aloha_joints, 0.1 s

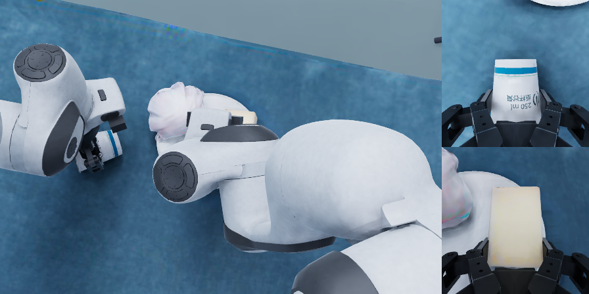R joints 14 30 17 -125 -86 150 59, 511 25 33, 48 -17 -86, -1 -98 18, 63. L joints 13 18 -7 -143 7 161 12, 464 289 36, 0 1 -100, -85 -53 0, 59. Camera 141 -24 1003, 36 7 -93, 18 -98 0
[0.219, 0.307, -0.116, -2.500, 0.130, 2.802, 0.212, 0.70, 0.241, 0.524, 0.299, -2.181, -1.492, 2.615, 1.023, 0.74]

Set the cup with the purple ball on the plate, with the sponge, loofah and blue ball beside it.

[0.219, 0.307, -0.116, -2.500, 0.130, 2.802, 0.212, 0.23, 0.243, 0.525, 0.302, -2.181, -1.485, 2.607, 1.026, 0.27]
